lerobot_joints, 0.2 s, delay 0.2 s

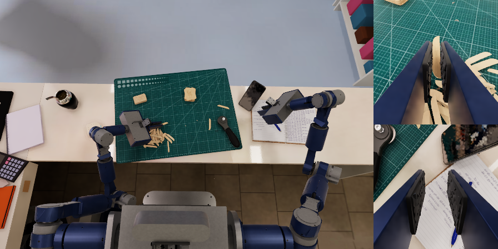R joints -47 55 92 -94 56 119 -33, 506 -376 126, 26 31 -91, 74 -68 -2, 22. L joints -100 -115 102 -120 -18 101 45, 458 97 52, 34 -71 -61, -90 -43 -1, 7. Camera 70 -22 1127, 34 -1 -94, 1 -100 2
{"right_j1.pos": -47.1, "right_j2.pos": 54.9, "right_j3.pos": 91.6, "right_j4.pos": -94.3, "right_j5.pos": 56.3, "right_j6.pos": 118.9, "right_j7.pos": -32.8, "right_grip.pos": 25, "left_j1.pos": -100.4, "left_j2.pos": -115.3, "left_j3.pos": 102.2, "left_j4.pos": -120.1, "left_j5.pos": -18.3, "left_j6.pos": 101.1, "left_j7.pos": 44.8, "left_grip.pos": 8}

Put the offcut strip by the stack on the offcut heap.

{"right_j1.pos": -47.7, "right_j2.pos": 54.6, "right_j3.pos": 91.7, "right_j4.pos": -94.4, "right_j5.pos": 56.3, "right_j6.pos": 118.7, "right_j7.pos": -32.7, "right_grip.pos": 26, "left_j1.pos": -93.8, "left_j2.pos": -114.8, "left_j3.pos": 103.0, "left_j4.pos": -134.7, "left_j5.pos": -17.0, "left_j6.pos": 109.8, "left_j7.pos": 43.0, "left_grip.pos": 0}
